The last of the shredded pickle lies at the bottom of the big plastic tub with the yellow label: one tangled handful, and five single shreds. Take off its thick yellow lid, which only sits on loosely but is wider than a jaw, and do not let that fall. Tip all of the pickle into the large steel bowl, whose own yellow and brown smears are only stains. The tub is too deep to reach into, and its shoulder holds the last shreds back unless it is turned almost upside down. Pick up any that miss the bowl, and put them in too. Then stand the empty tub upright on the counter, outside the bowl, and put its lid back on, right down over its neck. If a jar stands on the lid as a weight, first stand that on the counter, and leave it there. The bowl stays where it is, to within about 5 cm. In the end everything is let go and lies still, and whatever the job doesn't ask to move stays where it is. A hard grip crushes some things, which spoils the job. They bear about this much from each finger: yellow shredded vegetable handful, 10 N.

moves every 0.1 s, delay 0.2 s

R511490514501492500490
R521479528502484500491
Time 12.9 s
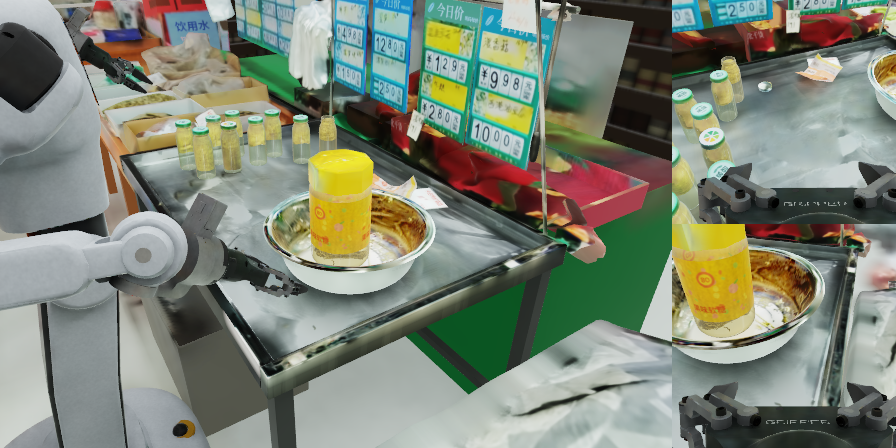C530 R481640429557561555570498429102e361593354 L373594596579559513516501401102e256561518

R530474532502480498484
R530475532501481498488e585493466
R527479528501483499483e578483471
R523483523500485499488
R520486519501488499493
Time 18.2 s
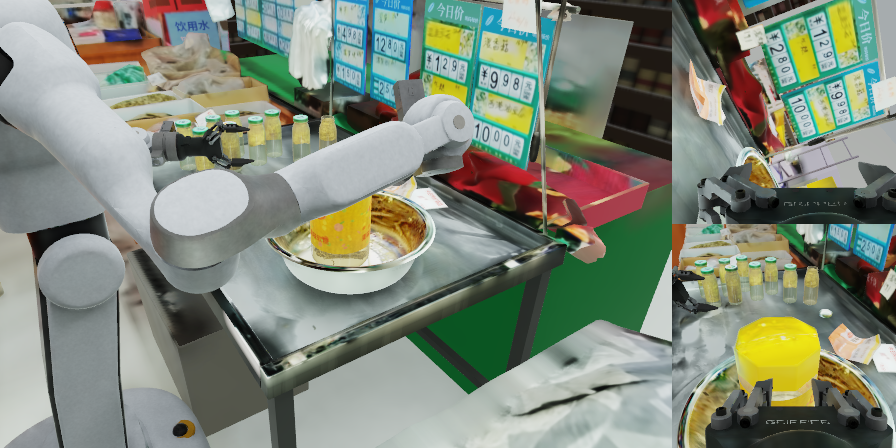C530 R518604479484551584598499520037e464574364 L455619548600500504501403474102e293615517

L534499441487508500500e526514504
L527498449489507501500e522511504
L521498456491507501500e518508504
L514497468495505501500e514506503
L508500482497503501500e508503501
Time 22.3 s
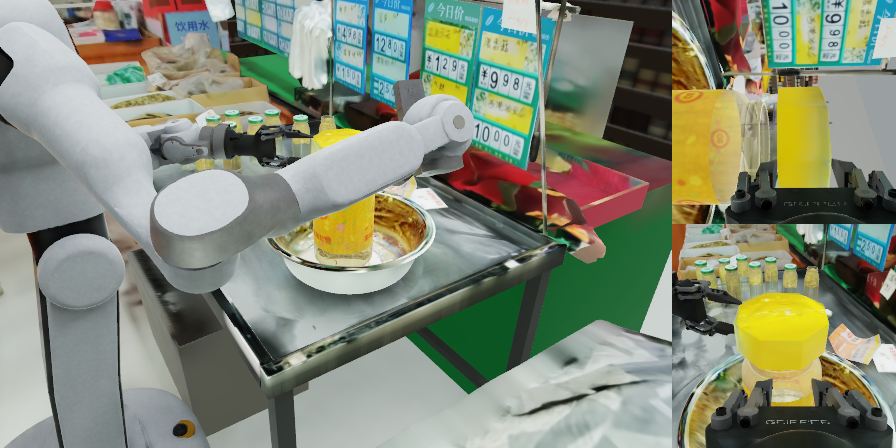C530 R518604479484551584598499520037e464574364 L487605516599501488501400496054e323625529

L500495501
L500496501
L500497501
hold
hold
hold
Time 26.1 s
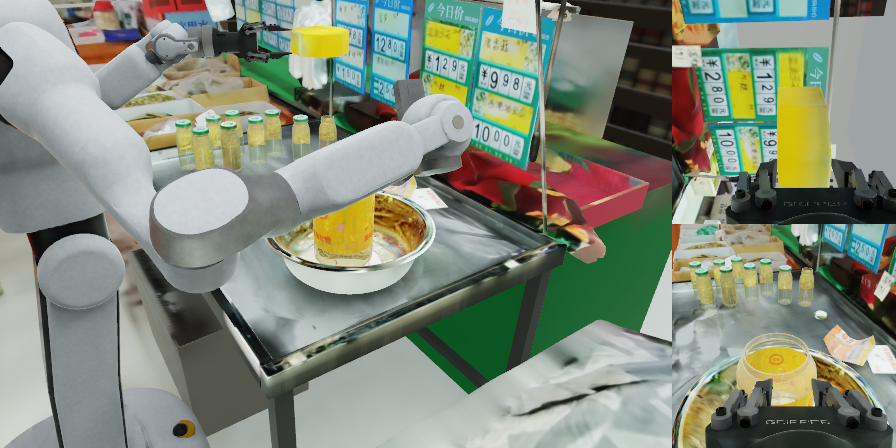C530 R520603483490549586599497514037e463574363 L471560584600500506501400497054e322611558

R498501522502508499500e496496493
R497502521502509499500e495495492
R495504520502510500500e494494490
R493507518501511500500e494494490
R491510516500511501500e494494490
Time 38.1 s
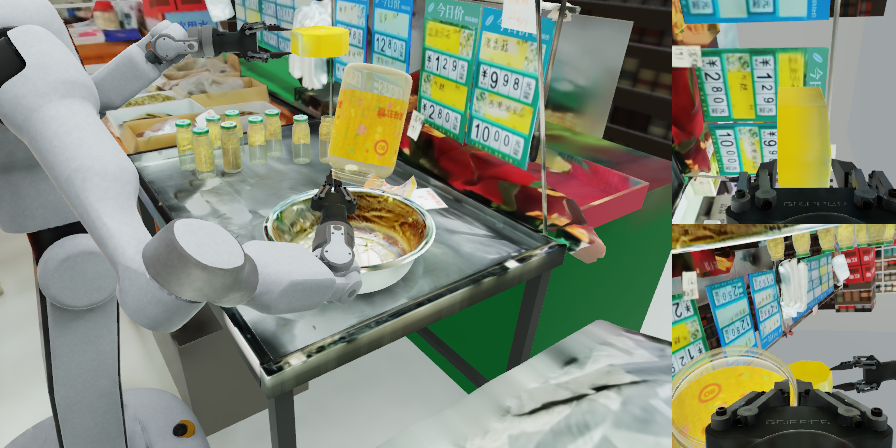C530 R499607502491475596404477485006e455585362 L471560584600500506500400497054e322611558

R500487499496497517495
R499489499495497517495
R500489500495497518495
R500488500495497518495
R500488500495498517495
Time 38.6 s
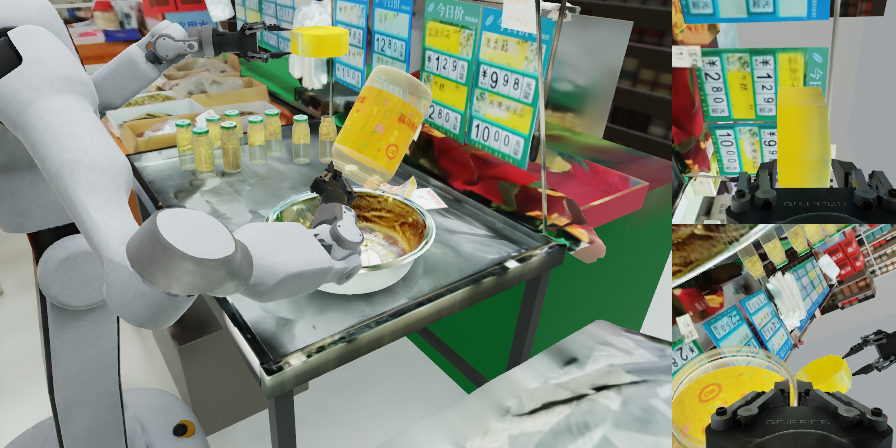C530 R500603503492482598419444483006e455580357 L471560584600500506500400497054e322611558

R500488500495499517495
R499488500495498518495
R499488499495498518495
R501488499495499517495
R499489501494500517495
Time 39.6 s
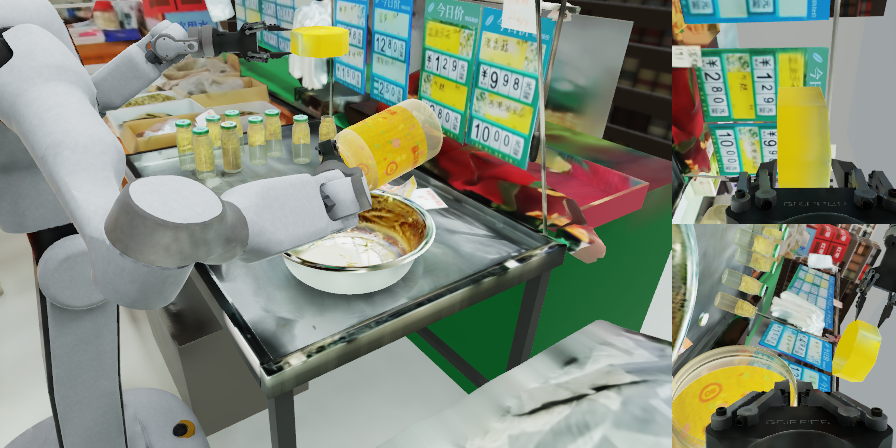C530 R501596506497498600475403498006e456570353 L471560584600500506500400497054e322611558

R488488519496501517495
R487488522495500518495
R486487524495501518495
R486487526496502517495
R483487528496501517495
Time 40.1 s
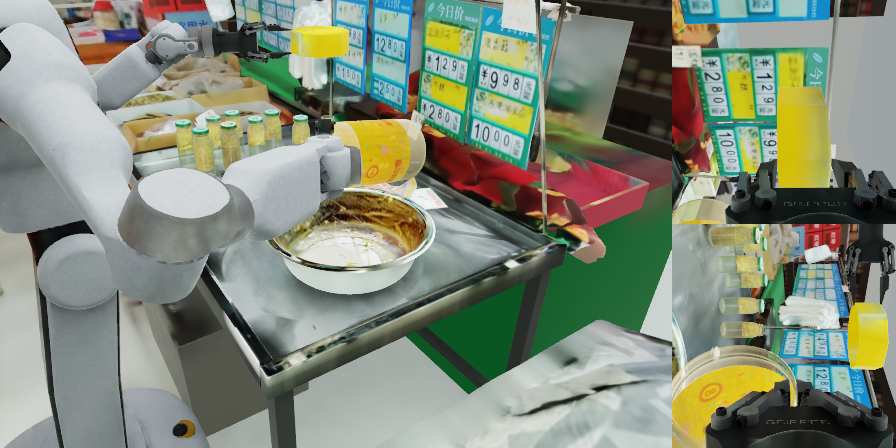C530 R498593515500508600509401508006e459571357 L471560584600500506500400497054e322611558

R482488529495501517495
R483487530495502517495
R482487530496503517495
R481487531496503517495
R481488531495503517495
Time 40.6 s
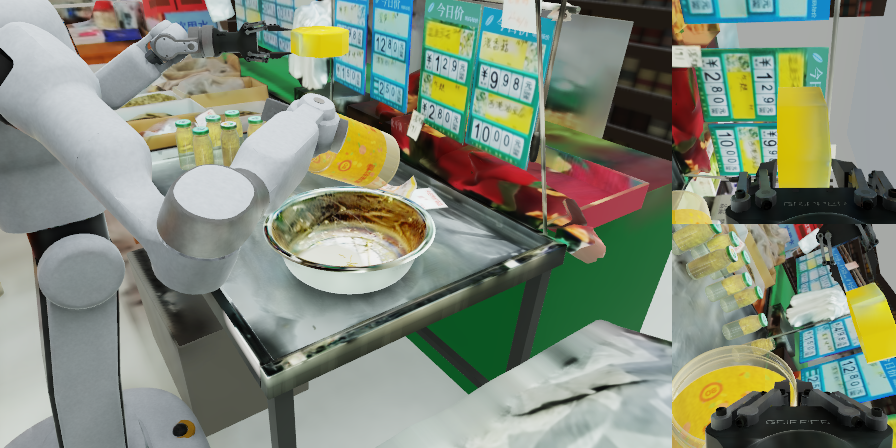C530 R491589529502517598542410515006e466575367 L471560584600500506500400497054e322611558

R482487532495503517495
R482487532496504517495
R483488531496505517495
R484489529495505517495e513503536
R486490528496505517495e512501536
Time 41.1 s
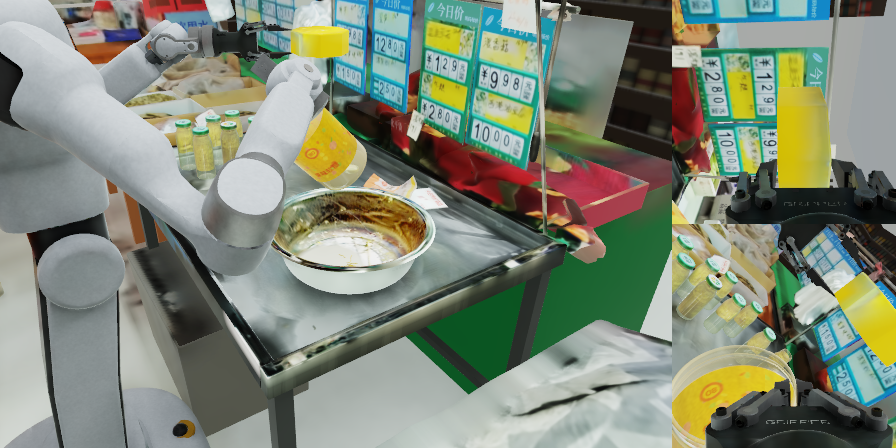C530 R481587544503528596570431518006e472580384 L471560584600500506500400497054e322611558

R488492528496506516495
R488500527495506517495
R487502526495506517495
R491508523495507516495e508492526
R491511522495508516495e518467516
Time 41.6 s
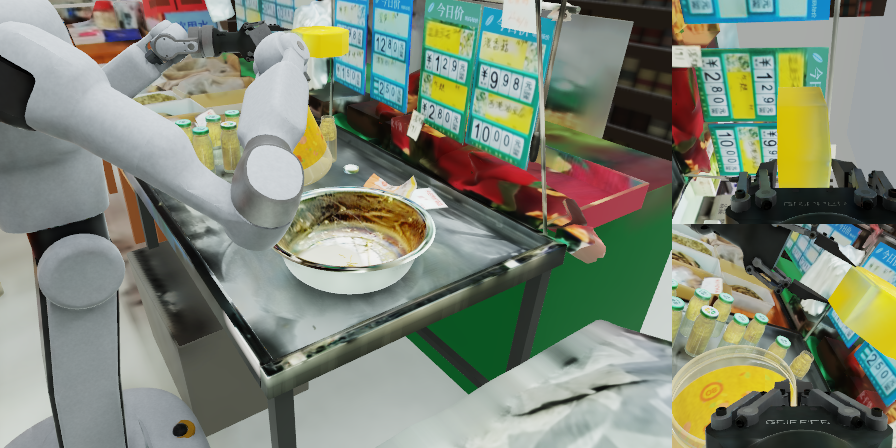C530 R473587557503539592590459514006e477581401 L471560584600500506500400497054e322611558

R495517517493508515495
R497519514493508515495
R499527510495507513495
R499535506496506510495
R499525502497504506495e502493501
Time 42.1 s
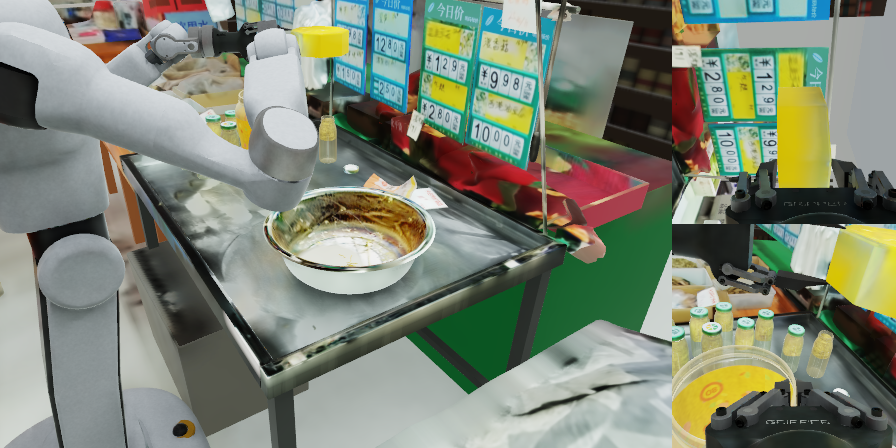C530 R468595565503548588599487503006e481573410 L471560584600500506500400497054e322611558

R499524501499502503495e505486498
R505528501500502501495
R502542499498502503495
R501529499498501502495e502493500
R500524500e504488501
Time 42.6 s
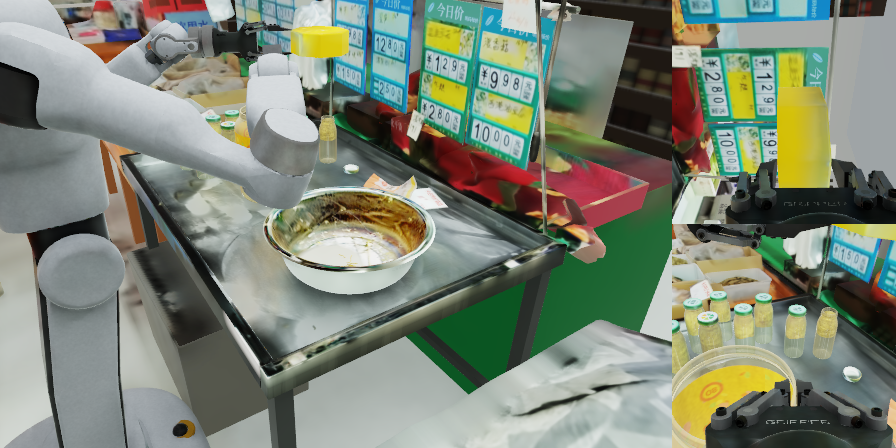C530 R468611565504551586600495499006e481573410 L471560584600500506500400497054e322611558

R504521500500501500495
R504525498
R502521499499501501495e501496501
R502516500e503492503
R502512500
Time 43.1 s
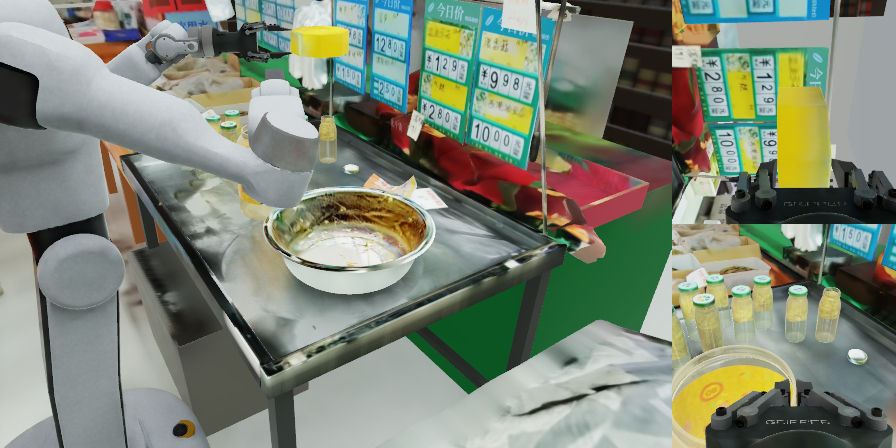C530 R467622565503552586600497498006e481573411 L471560584600500506500400497054e322611558

R502510500
R501508500
R501507500
R500506501e503493503
R500506501e503492503
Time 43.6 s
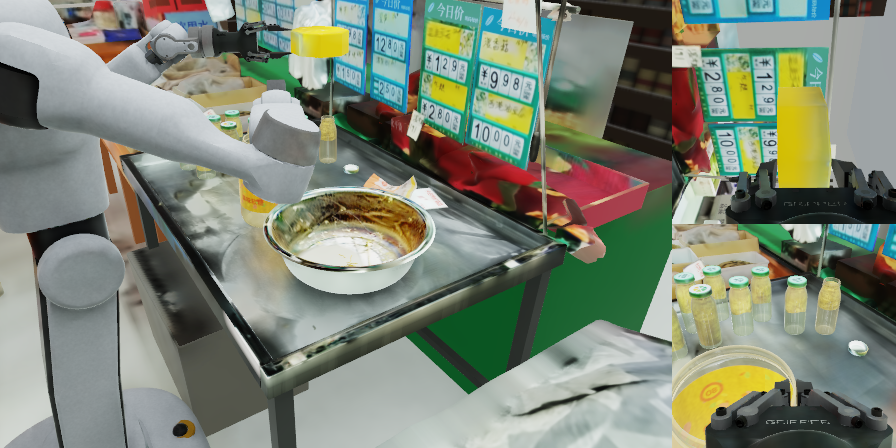C530 R468626565504552585600497497006e482571411 L471560584600500506500400497054e322611558

R502506500
R502506500
R502505499
R501505499
R501505498
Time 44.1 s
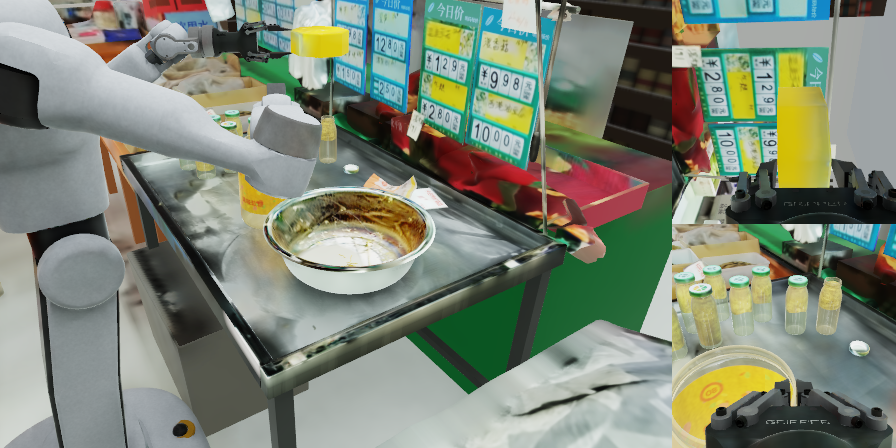C530 R467627566504551586600497498006e482570412 L471560584600500506500400497054e322611558

R501505498
R501505498
R501505498
R501505498
R501505498
R501505498499501501526
R501505498499501501526
R501504499499500500520
R501500500500500500506
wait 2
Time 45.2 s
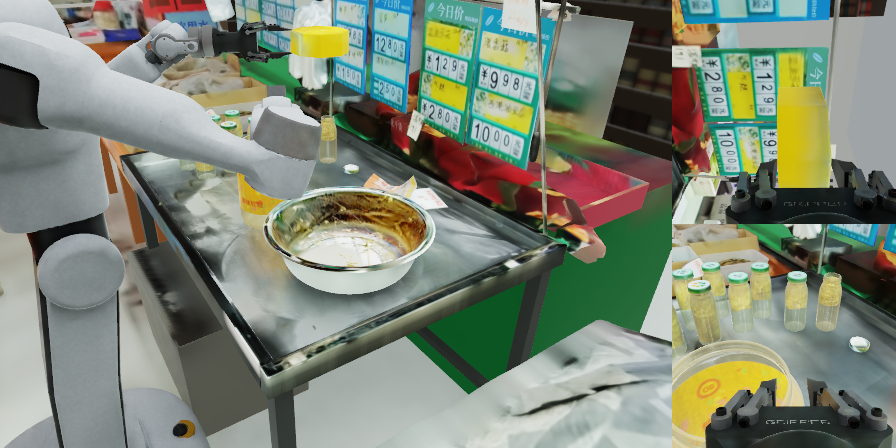C530 R468629565504552585600497497029e482570411 L471560584600500506500400497054e322611558

hold
R500487486500500500505
R501476473500500500505
R504467466498495499519
R502465466496489499517
R507463467495487498529
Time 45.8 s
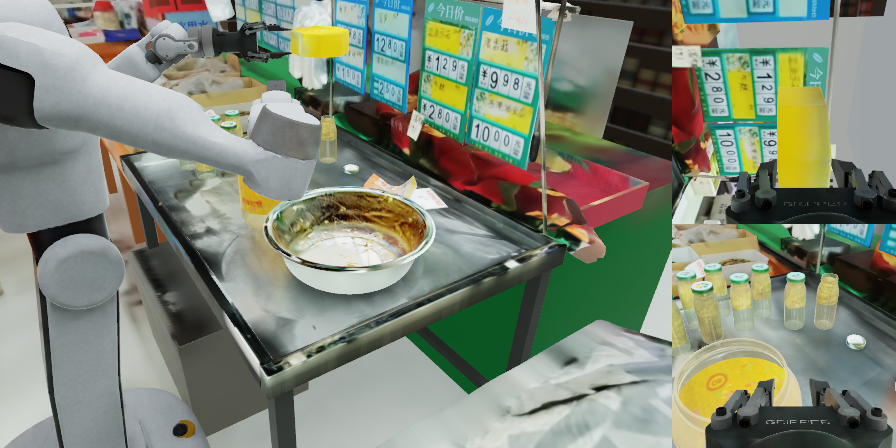C530 R467621554498555583600498503043e483562403 L471560584600500506500400497054e322611558

R508464468494487497521e503452481
R509466468494487497530e502450485
R511467468494486497521
R512468467493486497530
R512467468493487498521
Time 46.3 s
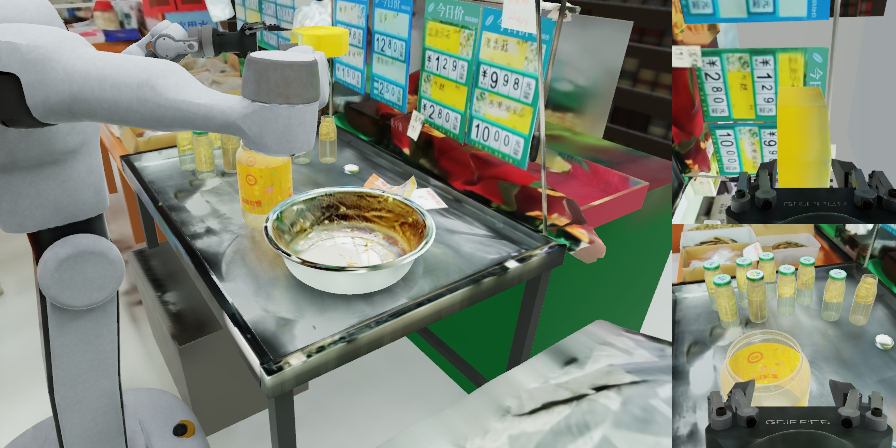C530 R469605538480563575596497528081e484545394 L471560584600500506500400497054e322611558

R510479483497494498513
R508493497e499487499
Re500492501
hold
hold
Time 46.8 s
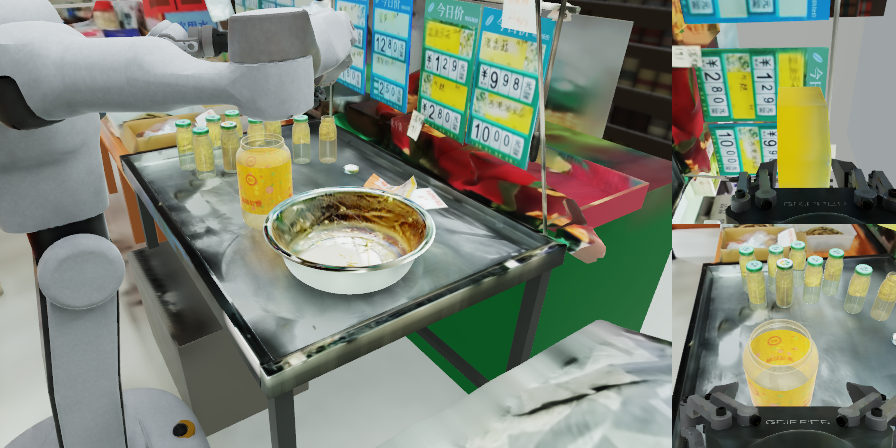C530 R472597530474568569593497538101e484535391 L471560584600500506500400497054e322611558

hold
hold
hold
hold
hold
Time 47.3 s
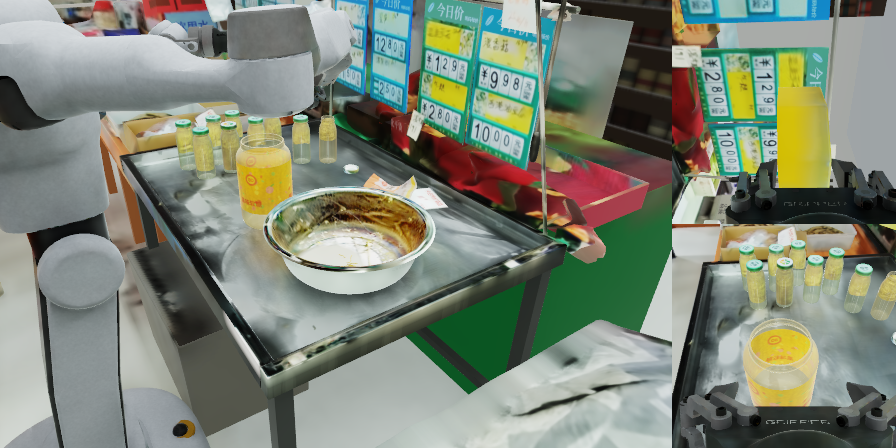C530 R472597530474568569592497538101e483535391 L471560584600500506500400497054e320611557

L499504500e497499500
L494514500e486499496
L487530500501500500490e472499490
L480543498502500500490e460497484
L472551494e452492481
L465556489501502502490e446486479
L460555481501504502490e445480479
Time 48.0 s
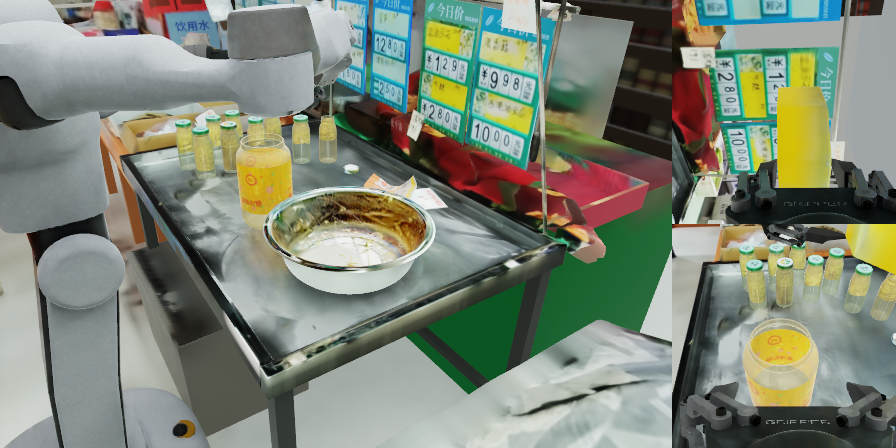C530 R472597530474568569592496538101e483535391 L463576583600499506499400496054e306608551

L457551477501504501490e447474479
L456546472500505501490e451470481
L457539470498506501490e458468485
L462530473498506501490e466470489
L470520479499504501490e476476492
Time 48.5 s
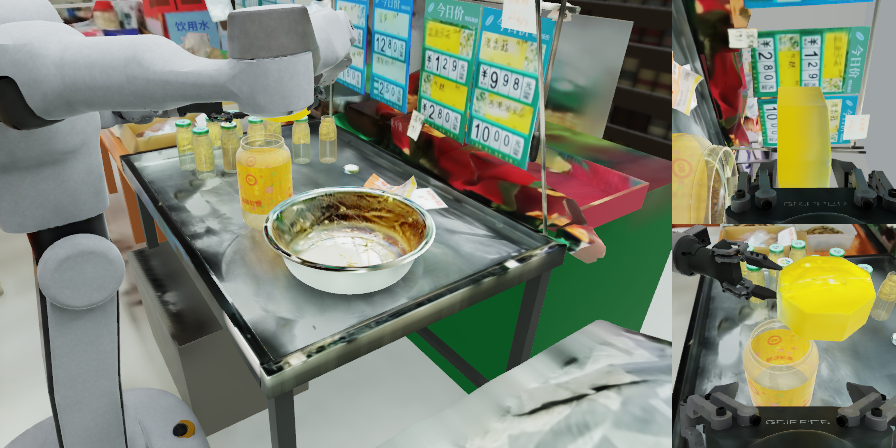C530 R472597530474568569592497538101e483535391 L442600570600499498499400495054e283598542

L482511488499502501490e486485495
L493503494e495494499
L499499498
hold
hold
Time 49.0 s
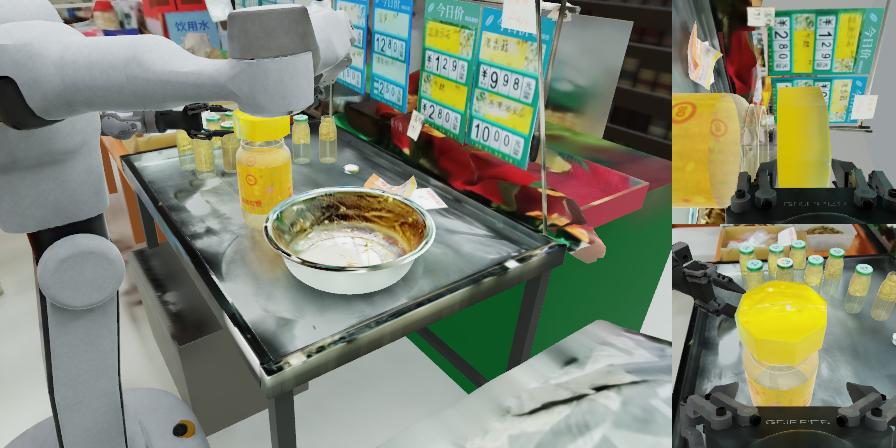C530 R472597530474568569592497538101e483535391 L434606564600501494500400497054e274590538

hold
L499504498
L499510497501501499490
L499514498
L499513500500500499490e501498506
L500508499e501495508
L500509500
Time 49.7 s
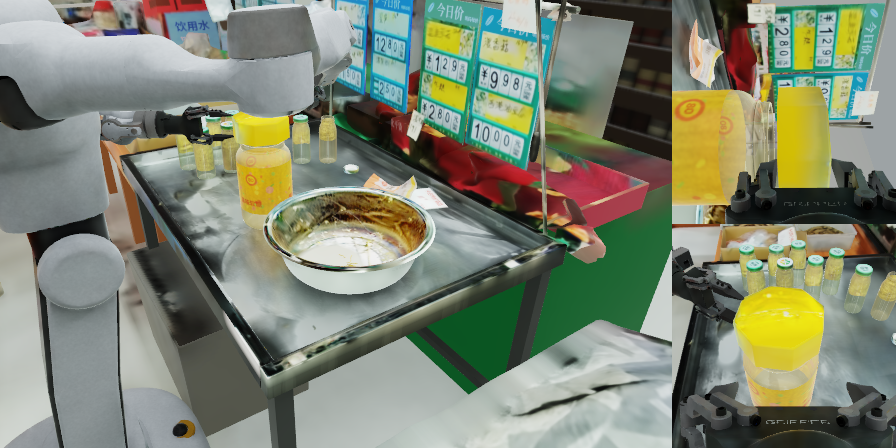C530 R472597530474568569592497538101e483535391 L433609563600498493498400496054e275590538

L500509500
L500509501
L500508501
L500506501e501497506
L500506500e501496507
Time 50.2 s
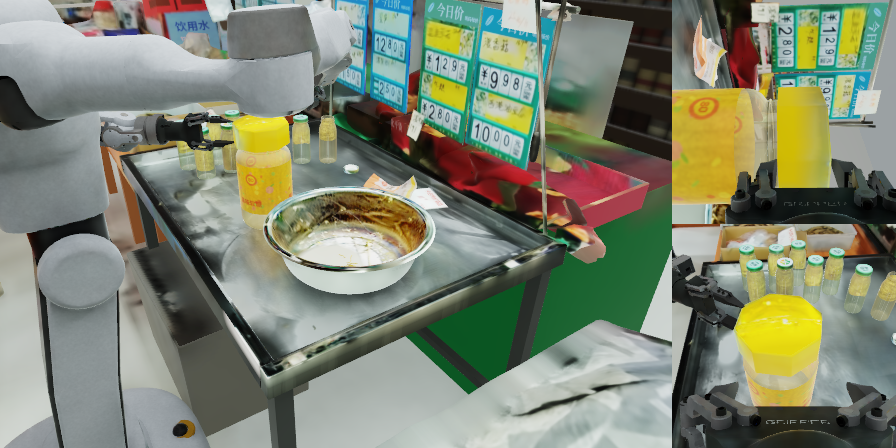C530 R472597530474568569592497538101e483535391 L433613563600499493498400496054e275590541

L500506500
L500507500
L501505501
L500506501
L500505501
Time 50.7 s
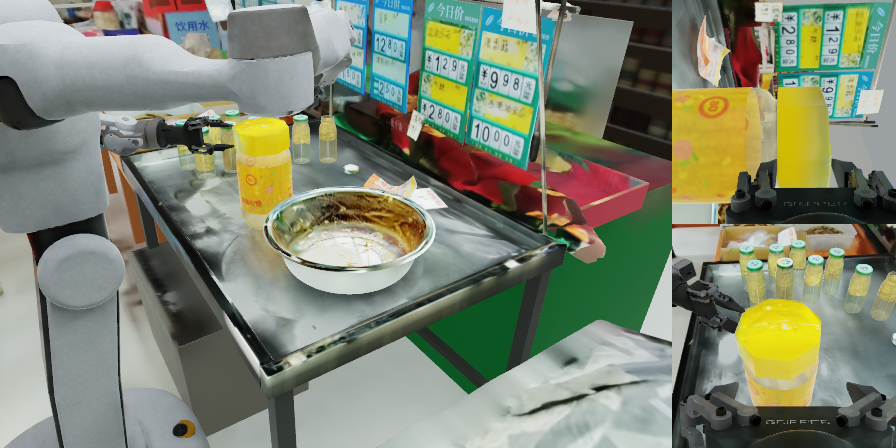C530 R472597530474568569592497538101e483535391 L433616563600499493499400496054e276590542

L500506501
L500503501
L500504501e501498505
L501504500e502498505
L501506500
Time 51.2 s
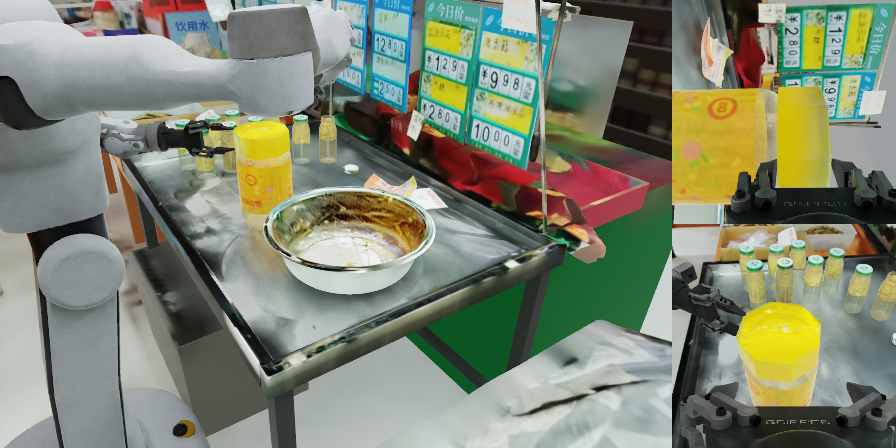C530 R472597530474568569592497538101e483535391 L433617563600499493498400496054e276590542

L500505500
L500503501
hold
hold
hold
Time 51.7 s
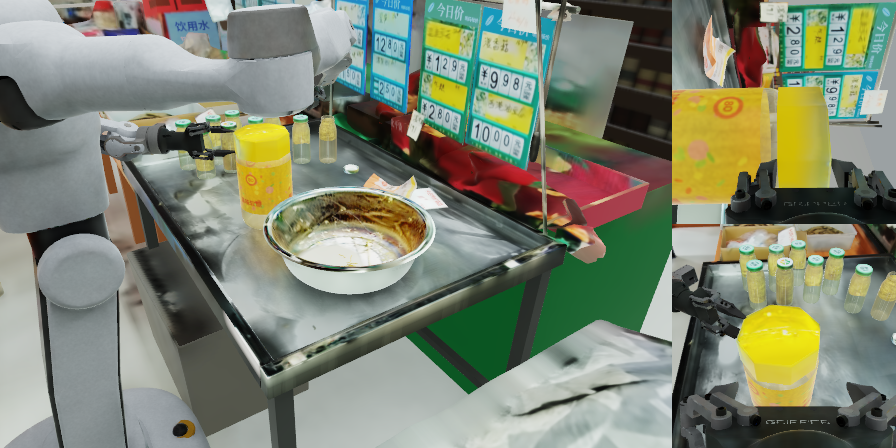C530 R472597530474568569592497538101e483535391 L433619563600499493498400496054e276590543

L499501501500499500514
L498500501
L492499500
L488498501500500500496
L480491501500500500515
L474482502501500500516
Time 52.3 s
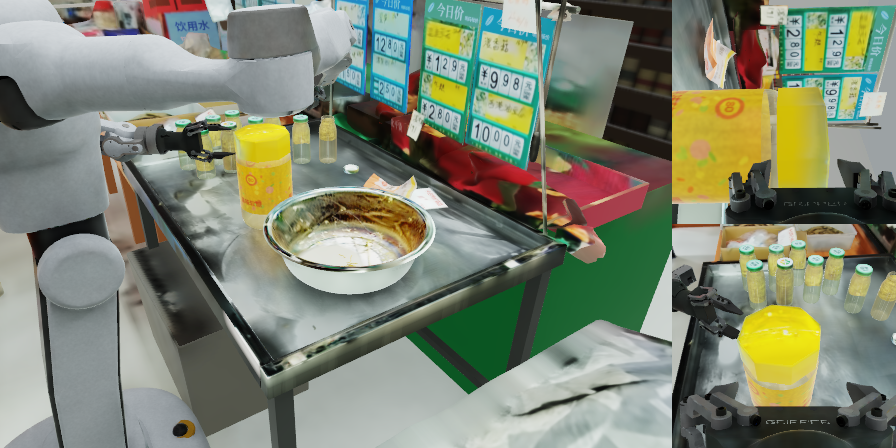C530 R472597530474568569592497538101e483535391 L431619563600499494498400496065e274587542

L471477501501501500534e479464498
L471476501500501500525e480463497
L483486500500500500516
L495496499
hold
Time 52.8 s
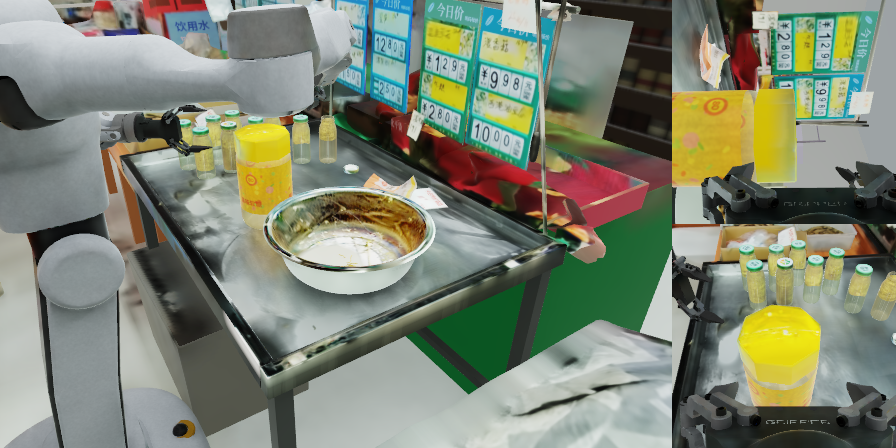C530 R472597530474568569592497538101e483534392 L418610564600499493498400496101e266575540

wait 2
R512501490495499498500
R524502481490498495500
R531499482491499494500
R530499481491499494500e497472506
R531502478490499494500e496469508
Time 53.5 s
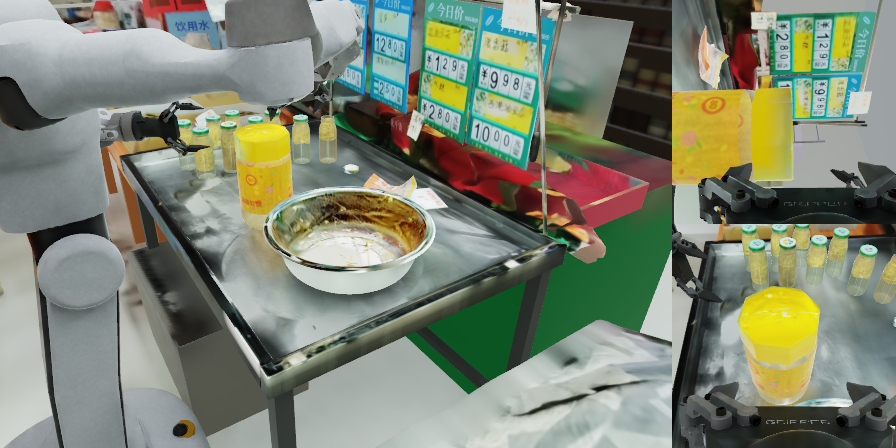C530 R479598524476576561591495541101e483529393 L418610564600499494498400496101e266574539

R531501480490499494500
R530501480490499494500
R531501479490499494500
R529500480491499494500
R529500480491499494500e495476513
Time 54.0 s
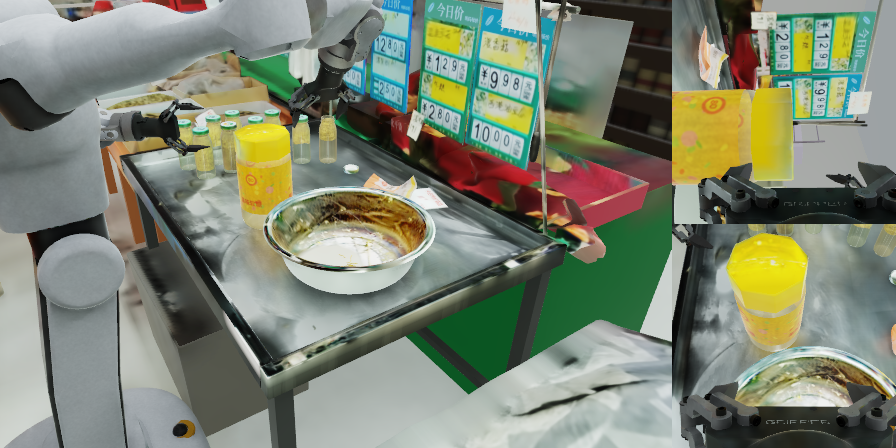C530 R493598512483588545589494546101e481518397 L418610564600499494498400496101e266574539

R530500479490499494500e494474516
R530500479490499494500
R530500479490499494500
R529501479490499494500
R527500482491499494500
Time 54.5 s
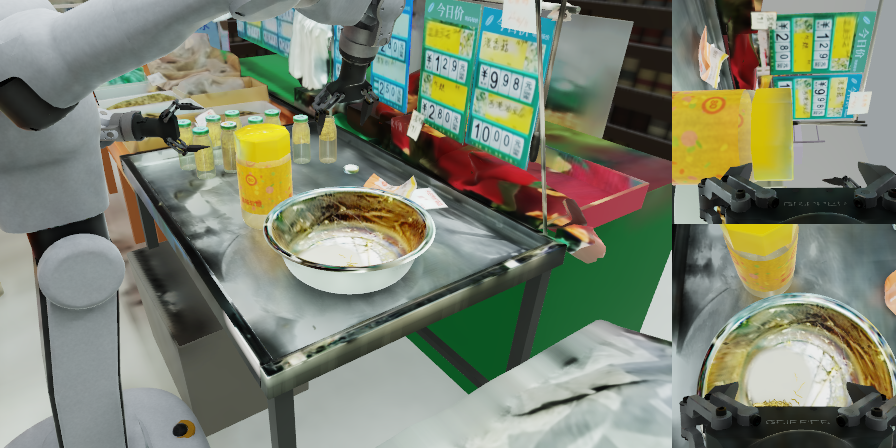C530 R507599501491595528586493550101e479509404 L418610564600499494498400496101e266574539

R517500489495500497500e494485512
R514499491496500498500e494485512
R517500487494500496500
R515500489495500497500
R511500492497500498500
